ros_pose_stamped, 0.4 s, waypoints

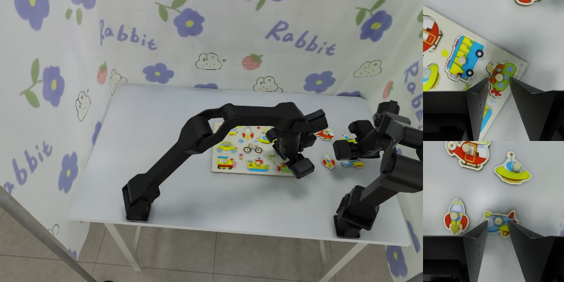R 241 -370 35, 28 5 -96, 17 -99 0, 30. L 198 -148 35, 10 -17 -98, -87 -50 0, 32. Camera -404 56 881, 62 5 -78, 8 -100 0
right_pose: {position: {x: 0.2406, y: -0.3700, z: 0.0351}, orientation: {x: -0.986, y: -0.082, z: -0.145, w: 0.014}}
right_gripper: {position: 0.0303}
left_pose: {position: {x: 0.1981, y: -0.1476, z: 0.0349}, orientation: {x: 0.861, y: -0.499, z: 0.083, w: 0.048}}
left_gripper: {position: 0.0323}

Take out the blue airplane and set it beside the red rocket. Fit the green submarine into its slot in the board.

right_pose: {position: {x: 0.2408, y: -0.3698, z: 0.1130}, orientation: {x: -0.989, y: -0.020, z: -0.145, w: 0.006}}
right_gripper: {position: 0.0591}
left_pose: {position: {x: 0.1837, y: -0.1144, z: 0.1126}, orientation: {x: 0.852, y: -0.511, z: 0.094, w: 0.057}}
left_gripper: {position: 0.0583}
